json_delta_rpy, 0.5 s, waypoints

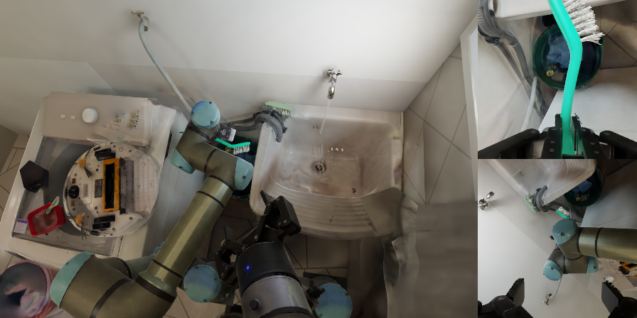R 168 19 915, 68 35 -64, -65 68 -32, 88. L 500 247 479, 21 22 -95, -97 18 -17, 13. Camera 85 -52 1413, 34 18 -92, 13 -98 -14

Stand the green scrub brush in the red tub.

{"right": {"position": {"x": -0.2, "y": 0.2, "z": 0.1}, "rotation": {"roll": 0.0, "pitch": 0.0, "yaw": 0.1}}, "left": {"position": {"x": -121.7, "y": 237.5, "z": 84.8}, "rotation": {"roll": 0.1, "pitch": 0.3, "yaw": 0.2}, "grip": 0.00}}
